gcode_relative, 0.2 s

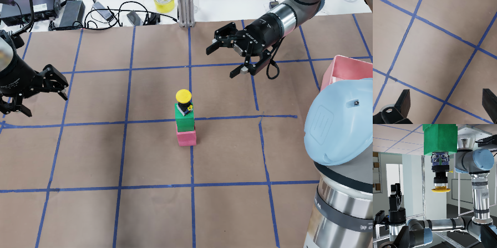R 543 -79 324, -58 82 -4, -82 -58 0, 87. L 467 344 291, 0 0 -100, 47 -88 0, 87. Camera 175 -21 794, 41 4 -91, -2 -100 -5

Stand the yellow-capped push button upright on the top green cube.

M2
